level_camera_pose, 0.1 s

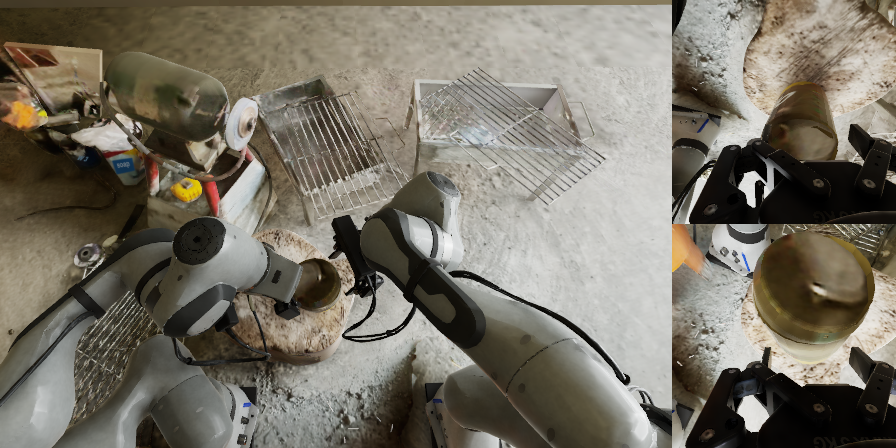R 15 845 351, -51 85 -14, -40 -8 91, 88. L -90 788 304, 24 95 18, -39 -8 92, 88. Camera 1158, 1 87 50, 100 -1 0
R504711338449585486460492591088 L477697326524595518461492592088

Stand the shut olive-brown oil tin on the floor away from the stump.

L476696325523596518461492592088
